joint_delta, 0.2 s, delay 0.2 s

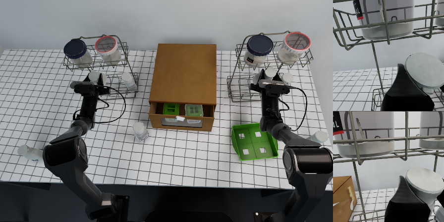R joints 5 113 -59 9 -55 2, 544 -289 208, 100 -5 7, -5 -100 -8, 41. L joints 18 110 -55 21 -51 -9, 505 436 204, 100 9 -2, 9 -99 -11, 41. Camera 1 7 915, 44 12 -89, 10 -99 -9

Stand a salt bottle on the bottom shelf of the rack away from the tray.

R466532433507667447459 L449520399716698254459
